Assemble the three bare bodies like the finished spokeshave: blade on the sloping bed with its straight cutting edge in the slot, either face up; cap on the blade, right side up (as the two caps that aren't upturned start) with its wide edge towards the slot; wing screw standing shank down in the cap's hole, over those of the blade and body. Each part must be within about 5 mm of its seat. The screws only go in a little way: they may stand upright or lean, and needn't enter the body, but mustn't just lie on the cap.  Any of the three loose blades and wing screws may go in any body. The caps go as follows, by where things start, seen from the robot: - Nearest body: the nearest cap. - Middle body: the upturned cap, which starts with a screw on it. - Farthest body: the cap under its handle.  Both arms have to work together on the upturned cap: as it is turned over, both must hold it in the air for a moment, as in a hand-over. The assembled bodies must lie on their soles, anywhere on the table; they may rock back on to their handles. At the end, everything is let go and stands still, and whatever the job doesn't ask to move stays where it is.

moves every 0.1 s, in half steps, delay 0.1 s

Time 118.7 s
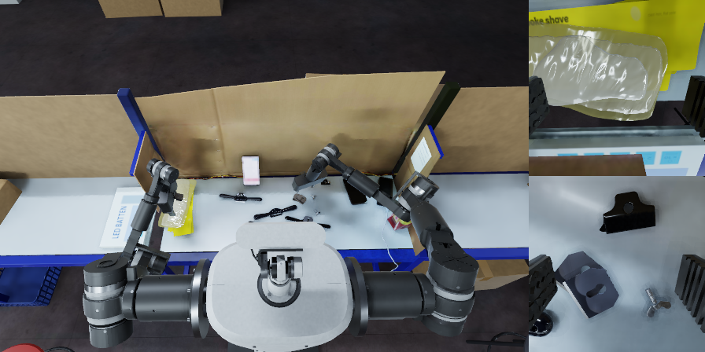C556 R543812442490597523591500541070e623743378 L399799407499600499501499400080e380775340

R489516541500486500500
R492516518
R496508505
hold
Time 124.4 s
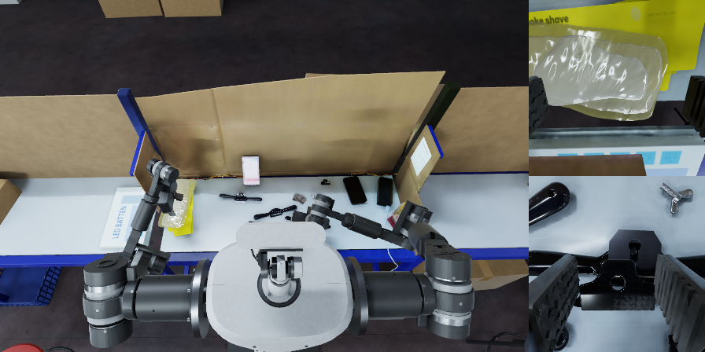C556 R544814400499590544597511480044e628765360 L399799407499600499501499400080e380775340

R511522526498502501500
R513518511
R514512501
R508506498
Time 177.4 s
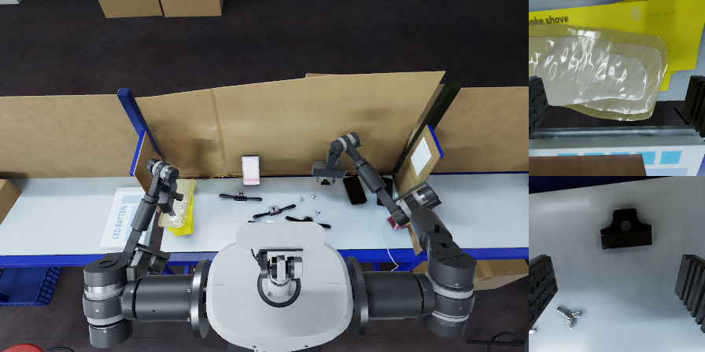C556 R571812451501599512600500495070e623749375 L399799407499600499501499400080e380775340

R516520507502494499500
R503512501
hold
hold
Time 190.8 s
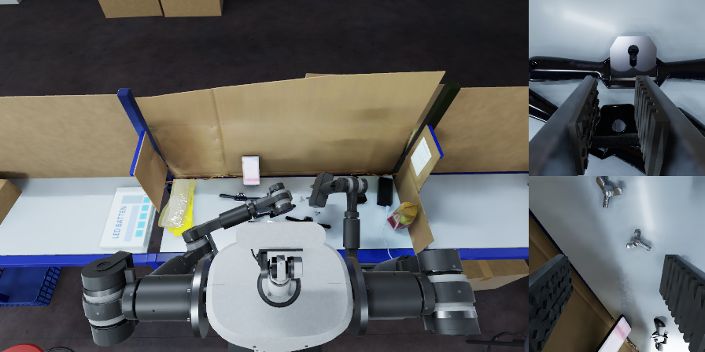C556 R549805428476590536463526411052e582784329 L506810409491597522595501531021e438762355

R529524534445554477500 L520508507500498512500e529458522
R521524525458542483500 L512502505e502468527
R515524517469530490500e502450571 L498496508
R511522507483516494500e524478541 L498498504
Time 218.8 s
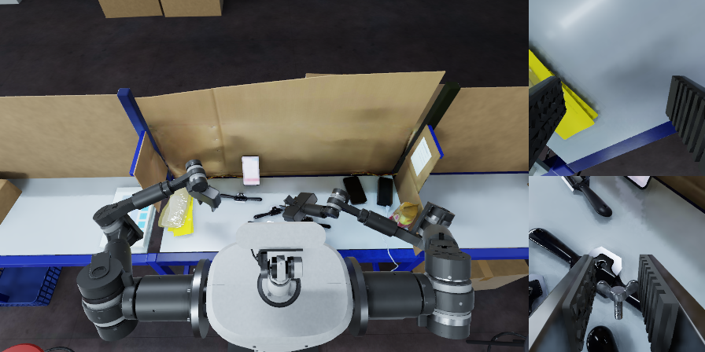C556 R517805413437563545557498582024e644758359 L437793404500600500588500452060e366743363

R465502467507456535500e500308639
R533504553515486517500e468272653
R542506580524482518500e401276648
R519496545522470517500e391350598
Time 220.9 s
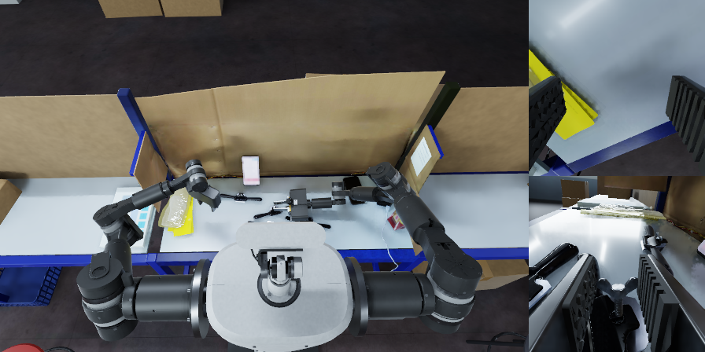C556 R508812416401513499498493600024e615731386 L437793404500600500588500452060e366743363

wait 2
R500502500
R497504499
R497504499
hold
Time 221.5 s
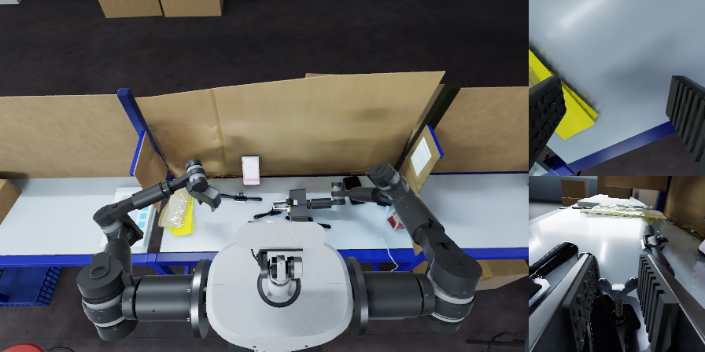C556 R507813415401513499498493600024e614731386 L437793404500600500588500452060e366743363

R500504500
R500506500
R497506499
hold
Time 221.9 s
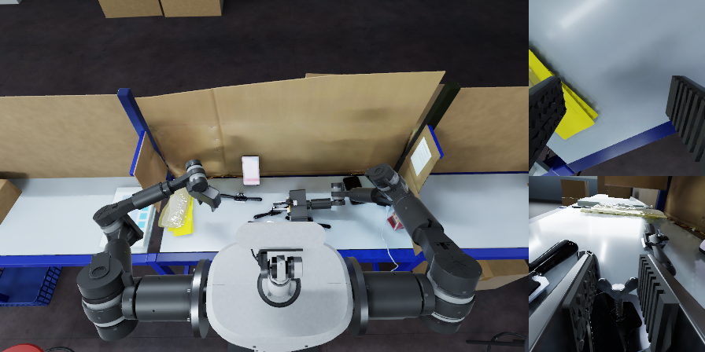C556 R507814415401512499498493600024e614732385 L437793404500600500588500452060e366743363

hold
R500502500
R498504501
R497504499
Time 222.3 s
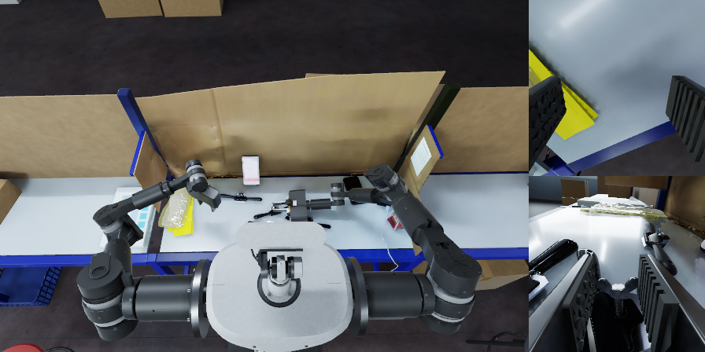C556 R507814415401512499498493600024e614732385 L437793404500600500588500452060e366743363

R497502499
R497502499
R498504501
R500504500
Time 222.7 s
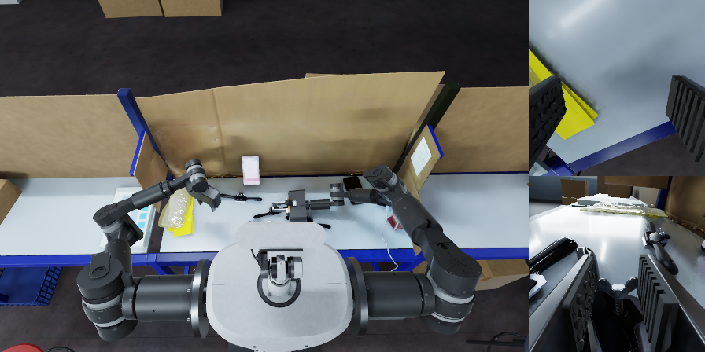C556 R507815415401512499498493600024e613733385 L437793404500600500588500452060e366743363

R500500500
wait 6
R500498500
hold
hold
hold
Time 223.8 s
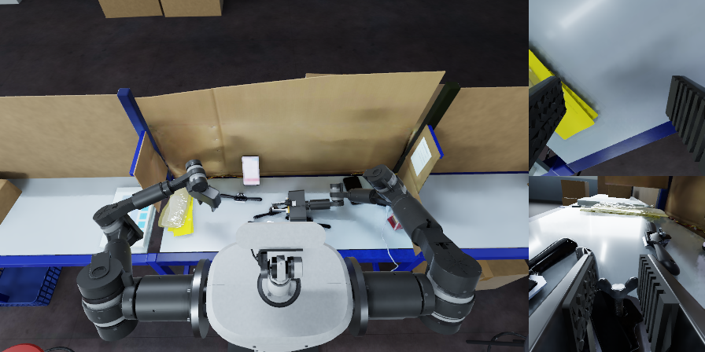C556 R506815415401512499498494600024e613733385 L437793404500600500588500452060e366743363

hold
hold
hold
hold
hold
hold
R500502500
hold
R500504500
hold
R500500500
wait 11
R500500500500500500514
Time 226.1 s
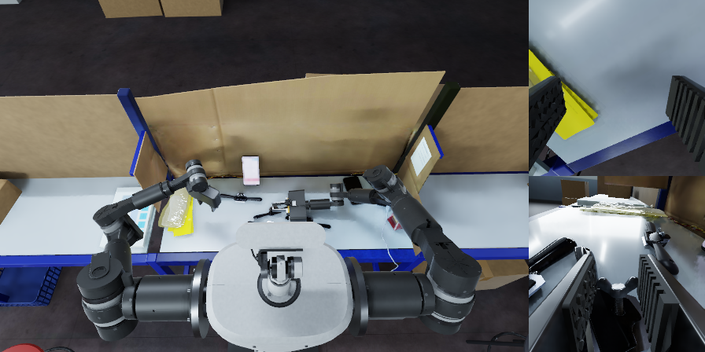C556 R506815416401512499498493600024e613733385 L437793404500600500588500452060e366743363

R500500500500500500510
R503500501
hold
R507498500
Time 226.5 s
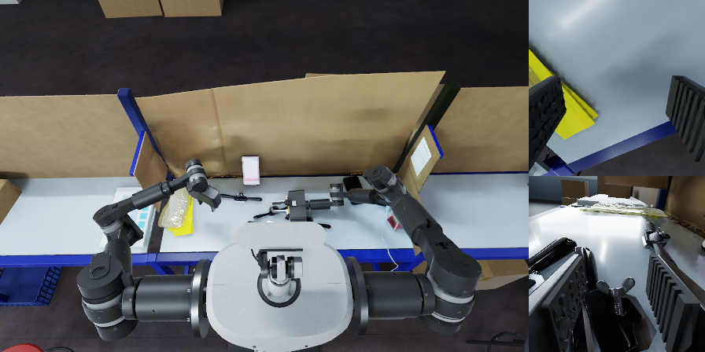C556 R506815416401512499498493600035e613733385 L437793404500600500588500452060e366743363

R512496500
R523490500
R533482501
R535476505
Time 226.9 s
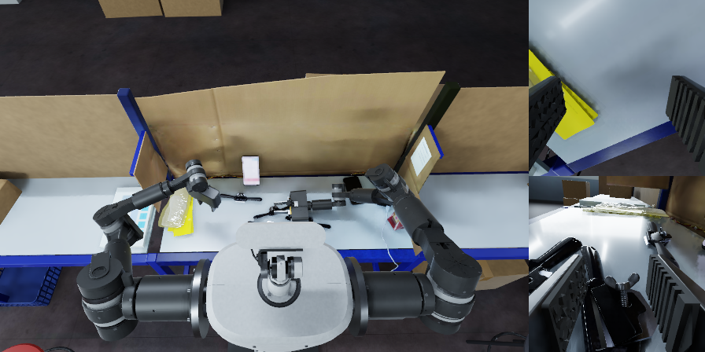C556 R509814415401512498498494600035e615732385 L437793404500600500588500452060e366743363

R533474504
R520484502
R508494502
hold
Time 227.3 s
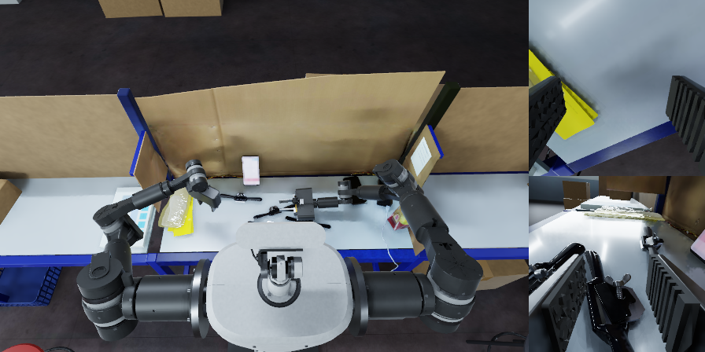C556 R514810415401512498498494600035e620727386 L437793404500600500588500452060e366743363

hold
hold
R498494501501502497522
R497490502500504496522
R494486501501516486508
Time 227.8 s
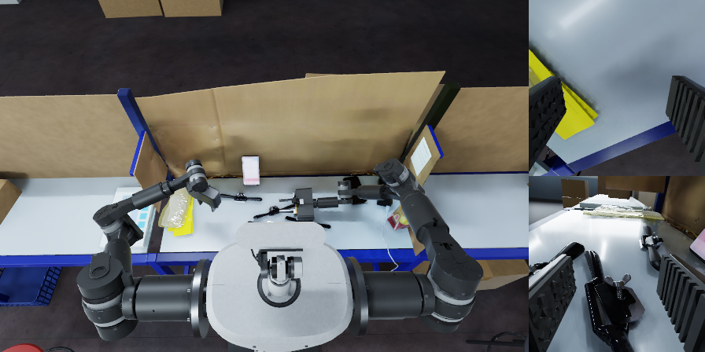C556 R514810415401514500499494600053e622726387 L437793404500600500588500452060e366743363

R492486502503528473500
R494482501499542459500
R487490505497550455500
R494482497495532471500
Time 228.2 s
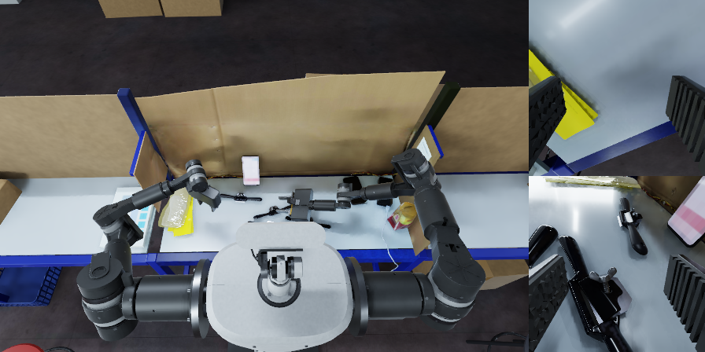C556 R512809417411538524521488597057e633721385 L437793404500600500588500452060e366743363

R471492462482518481500e568664402
R505496504486534476500e532682384
R514492531487558461500
R506502518469568455500
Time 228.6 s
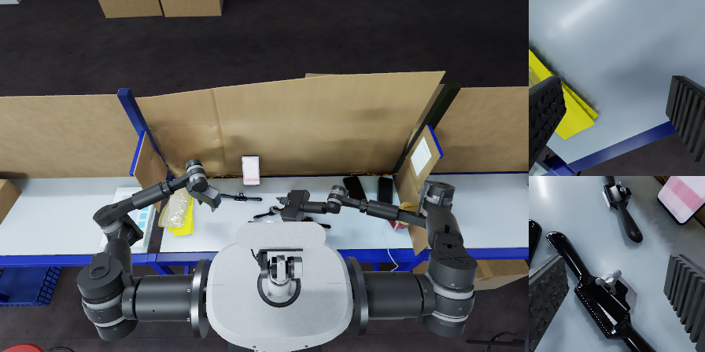C556 R512809416431561539540487591057e642747370 L437793404500600500588500452060e366743363

R470492492458568460500e326544523
R464486493453564467500
R462488494448562475500
R468490498453556483500
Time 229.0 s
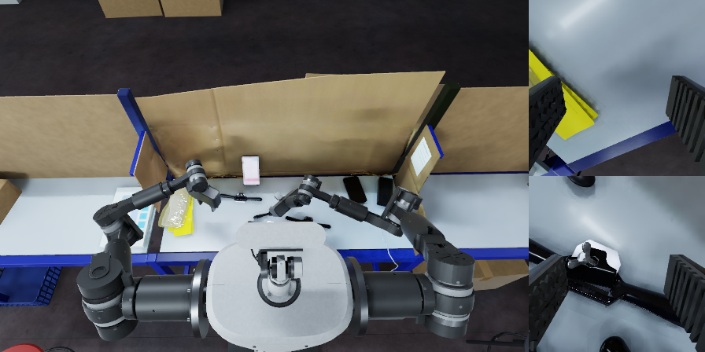C556 R513811417476589538578494563057e615756370 L437793404500600500588500452060e366743363

R470490497459548489500
R480494498470534492500
R486496499482522497500e447492496
R493498500493510500500e474500495
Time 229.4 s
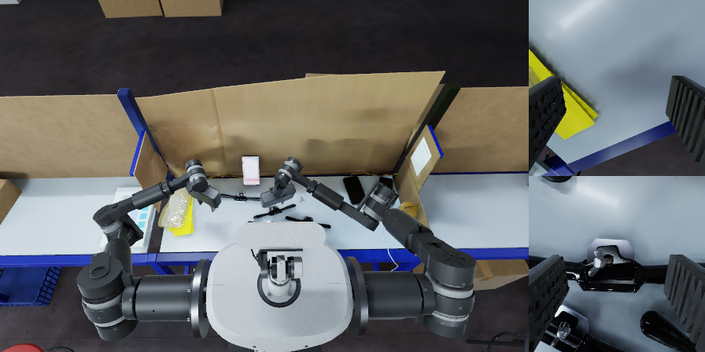C556 R509810417494598518593499536057e594752373 L437793404500600500588500452060e366743363

R495498499
hold
hold
R512502505497508499495
R522502510496518500495
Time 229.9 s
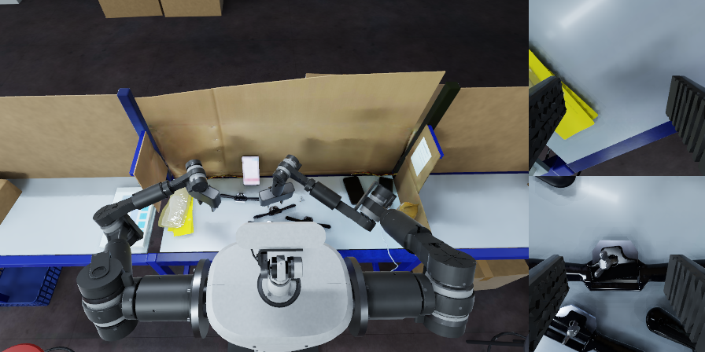C556 R509810417494599516594500533056e592752372 L437793404500600500588500452060e366743363

R551502524494538501500
R575504533492554502500
R599504542488570503500
R613504547485580502500
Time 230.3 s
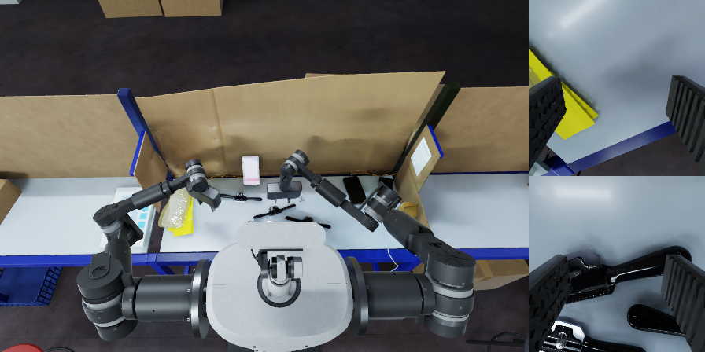C556 R520810422497599512600503501053e596753372 L437793404500600500588500452060e366743363

R613506550485580502500
R607510549488578503500e528516493
R581514536489560502500e517516490
R553522520492542502500
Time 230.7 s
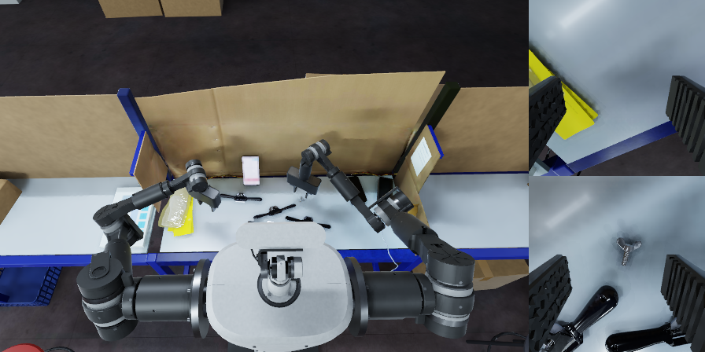C556 R542811432500600503585501447053e603755372 L437793404500600500588500452060e366743363

R527520510496522500500
R508518502498508501500
R500510500
R500504500
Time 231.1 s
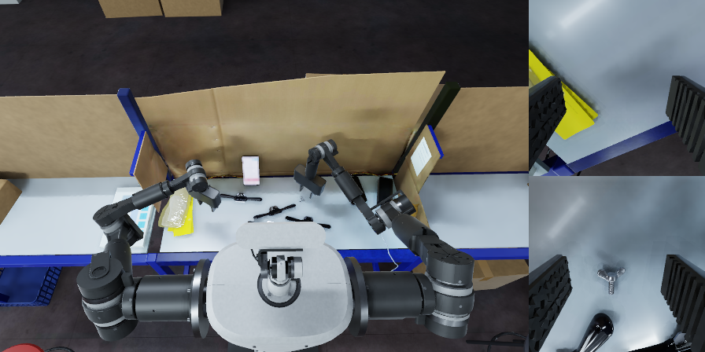C556 R547814434499600500576501435053e604757371 L437793404500600500588500452060e366743363

hold
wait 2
R496512498500500500495
R493522495499502498495
R489534493499502498495
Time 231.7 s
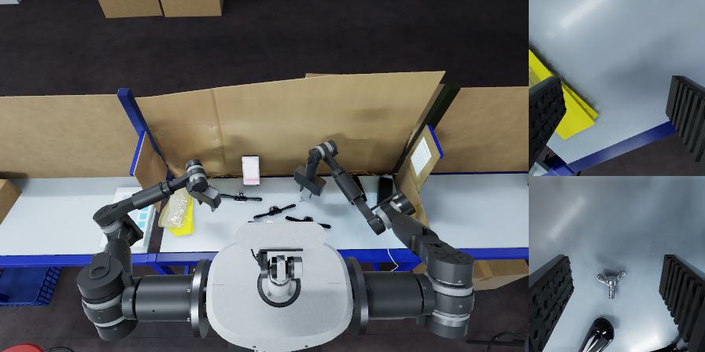C556 R547816434499600500575500434050e603757370 L437793404500600500588500452060e366743363

R484540493500500500495
R489530493500500500495
R494518494500500500495
R498508497500500500495
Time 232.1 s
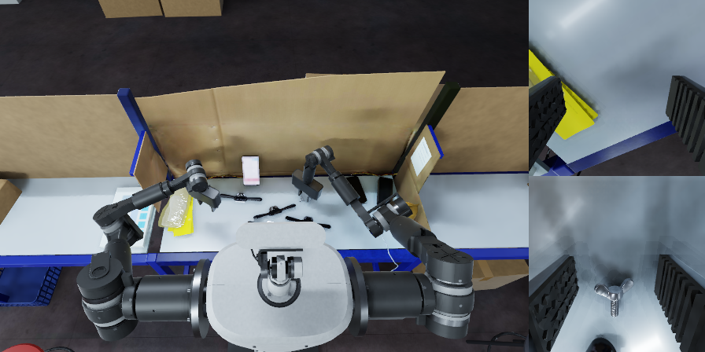C556 R545823433500600500575500434045e602759369 L437793404500600500588500452060e366743363

R499504498499500498495
R499500498500500500495
R499500498500500500495
R500500500500500500495
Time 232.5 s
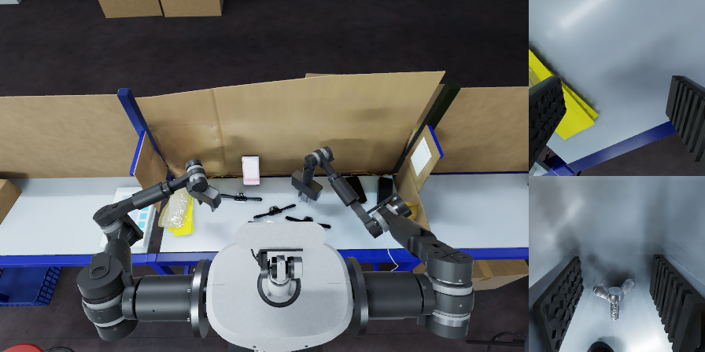C556 R544823432500600500575500434039e601759369 L437793404500600500588500452060e366743363

R500500500500500500495
hold
hold
hold
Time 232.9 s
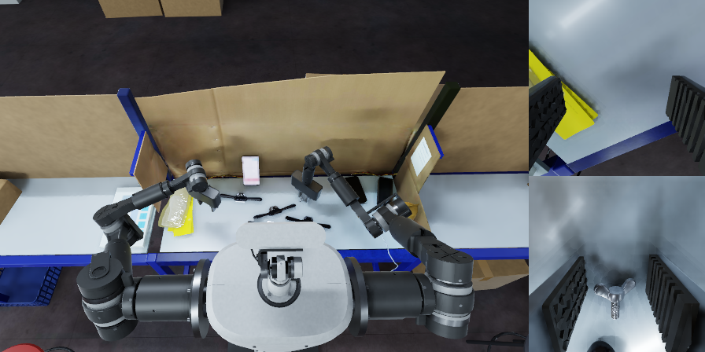C556 R544823432500600500575500434035e601759369 L437793404500600500588500452060e366743363

hold
R500502500
R500502500
R500504500
hold
R500502500
R500504500
hold
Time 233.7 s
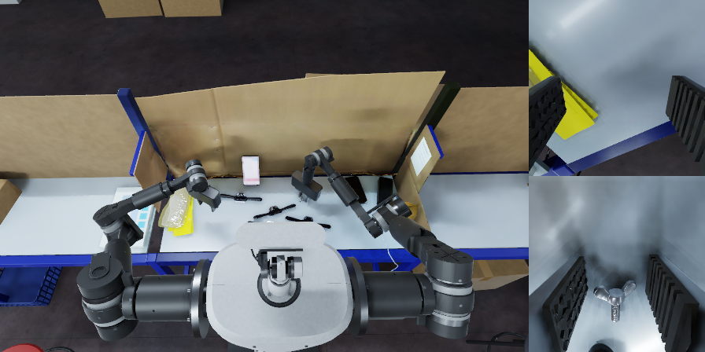C556 R545824433500600500575500434035e601759369 L437793404500600500588500452060e366743363

R500504500
hold
hold
R500500500
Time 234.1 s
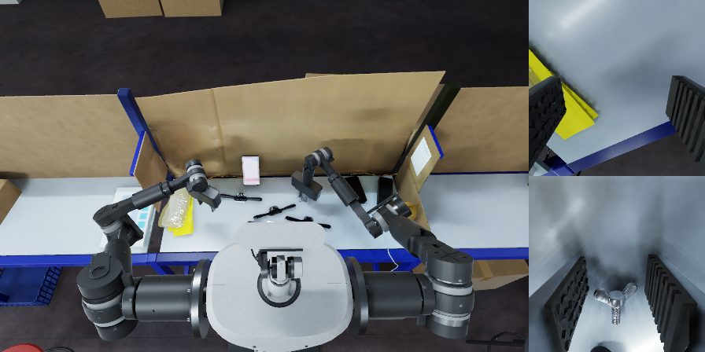C556 R545824433500600500575500434034e601759369 L437793404500600500588500452060e366743363

R500498500
R502496499
R501496497
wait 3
R500500500500500500495
R498500501500500500495
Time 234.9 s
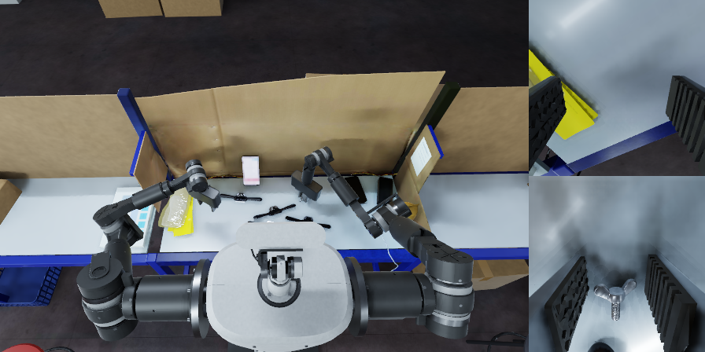C556 R544824432500600500575500434033e601759369 L437793404500600500588500452060e366743363

R500500500500500500495
R500500500500500500495
R500500500500500500495
R500500500500500500495
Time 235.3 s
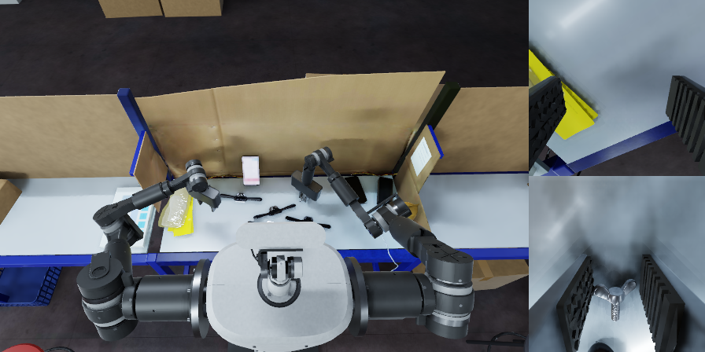C556 R544824432500600500575500434027e601759369 L437793404500600500588500452060e366743363

R501500502500500500495
R500500500500500500495
R500500500500500500495
R500500500500500500495
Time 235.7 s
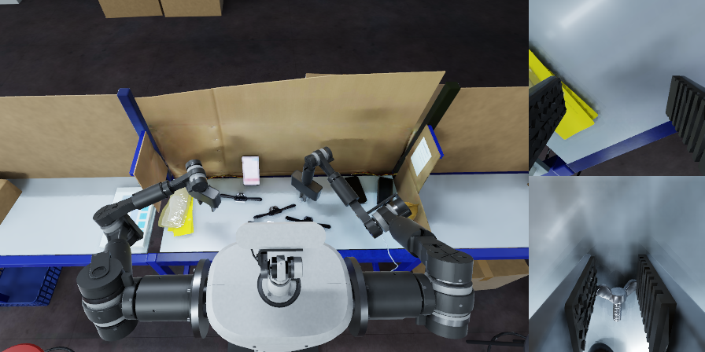C556 R544824432500600500575500434023e601759369 L437793404500600500588500452060e366743363

R500500500500500500495
R500500500500500500509
hold
hold
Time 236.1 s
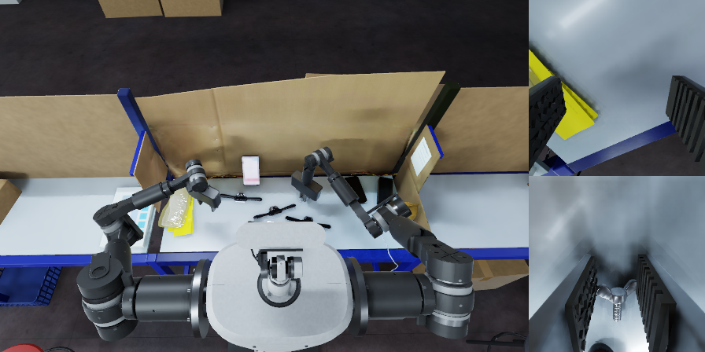C556 R544824432500600500575500434023e601759369 L437793404500600500588500452060e366743363

hold
R500496500
R500490500
R501474497503492498500
R501462495508486498500
R505452488517466493500
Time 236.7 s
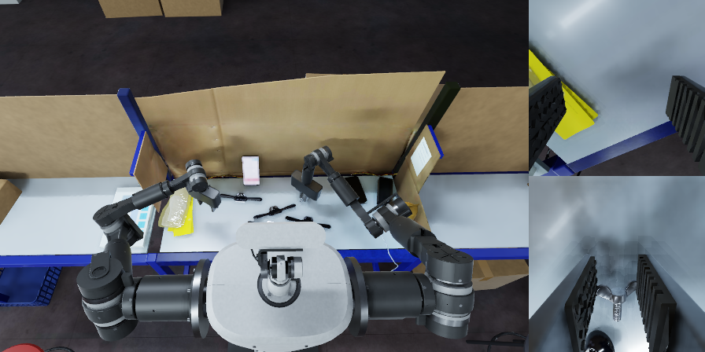C556 R544821431501600501577500437023e603759369 L437793404500600500588500452060e366743363

R507448480525446488500
R509454472537428483500
R512460465543416482500
R515468459546412487500e612514470
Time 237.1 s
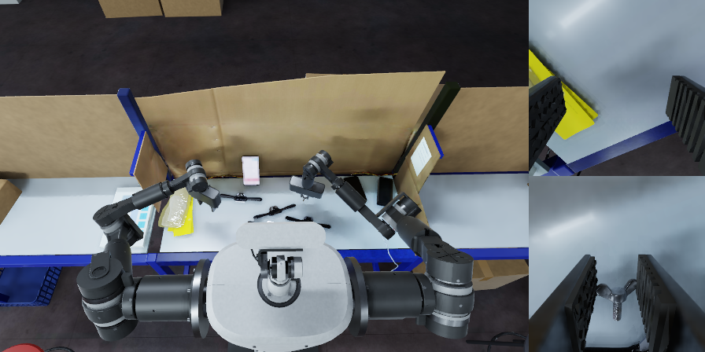C556 R544810427504597524597502477023e615760367 L437793404500600500588500452060e366743363

R515472459547414493500e631508463
R517482453546414503500
R518488452545414511500
R526496453541416518500
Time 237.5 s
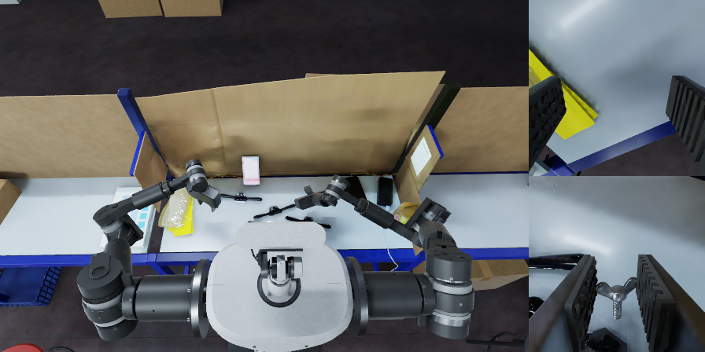C556 R543802420476581553591499542023e642759360 L437793404500600500588500452060e366743363

R527502452537416525500
R537512456530418531500
R537518456524420533500
R537512492515456521500e547418510
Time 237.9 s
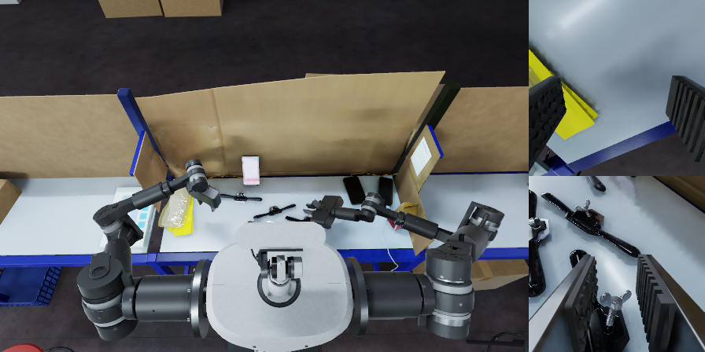C556 R543802405429559539548499588023e673745348 L437793404500600500588500452060e366743363

R542514508517446534500e510578411
R544524504518428550500e468652389
R533524493516422560500e440660405
R521512488516420572500e414648436
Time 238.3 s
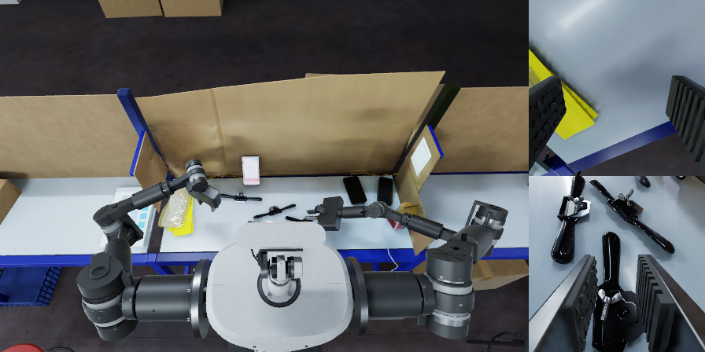C556 R545809401418555514517500599023e673747346 L437793404500600500588500452060e366743363

R510494494518440571500e421618456
R505484504515466561500e435586471
R503490510508488534500e462548483
R499502505500500507500
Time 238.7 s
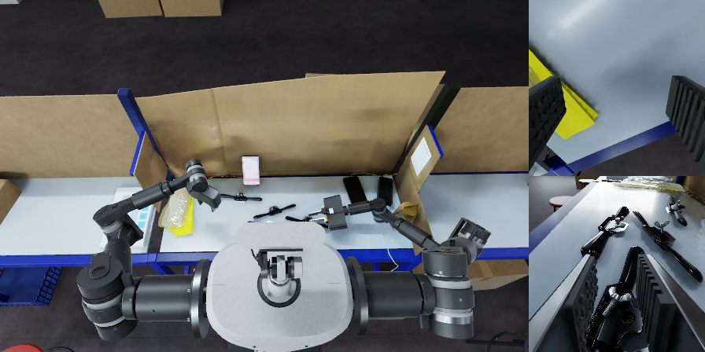C556 R547810400405529493491494599023e665761340 L437793404500600500588500452060e366743363

hold
hold
hold
R497504499
R496508500
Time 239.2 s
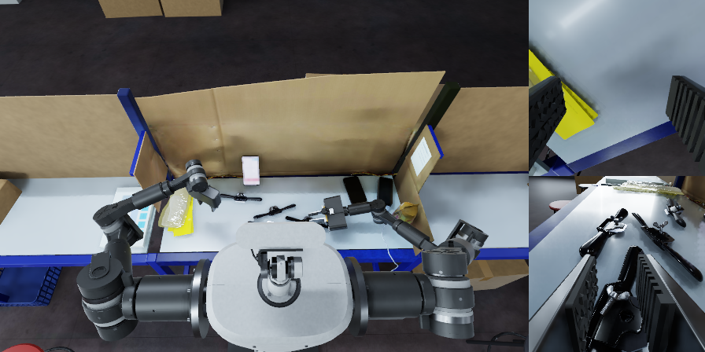C556 R547810400404528493491494599023e664763339 L437793404500600500588500452060e366743363

R491512501
R489518502
R491514501501502502500
R494510501
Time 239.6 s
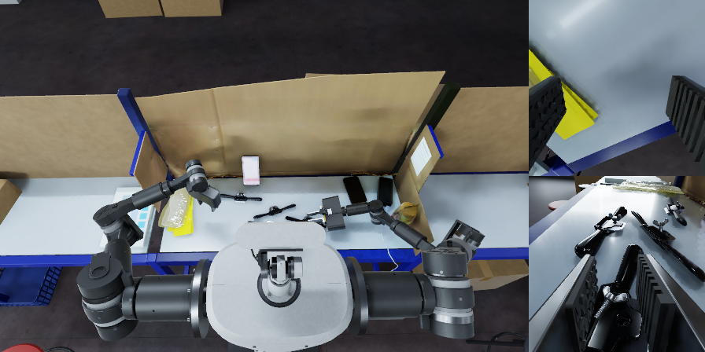C556 R545812401404527493491494599023e662764340 L437793404500600500588500452060e366743363

R497506499
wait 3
R499500498
R498500497
hold
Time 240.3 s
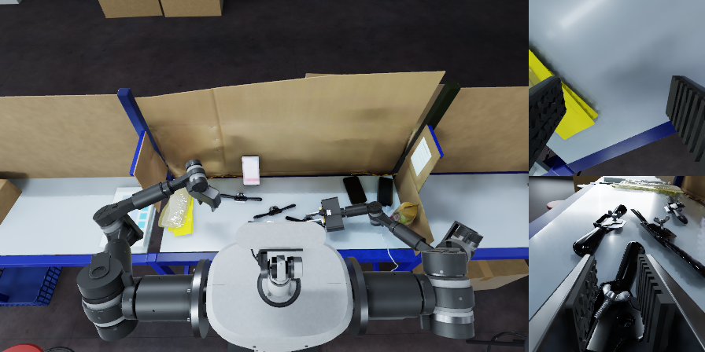C556 R544813400404527494492494599023e661765339 L437793404500600500588500452060e366743363

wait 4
R497502499
R497502499
R498502501
R499502503
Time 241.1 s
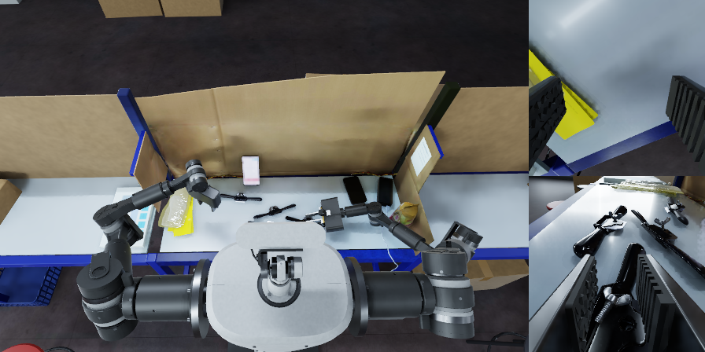C556 R544813400404527494492494600023e661765339 L437793404500600500588500452060e366743363

R497504502
hold
hold
R500502500
